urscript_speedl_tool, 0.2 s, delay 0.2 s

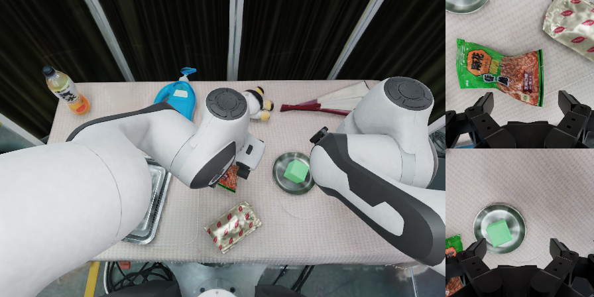R 280 686 229, 1 100 0, 70 -1 -72, 85. L 4 734 233, -2 100 -2, -43 -2 -90, 85. Camera 849, 1 93 36, 100 -1 0

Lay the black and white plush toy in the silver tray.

speedl(in_tool([-0.008, -0.138, 0.009, 0.03, 0.00, 0.18]), a=5) # right
rq_move(1) # right
speedl(in_tool([-0.116, 0.069, -0.014, 0.00, 0.00, 0.00]), a=5) # left
rq_move(0) # left
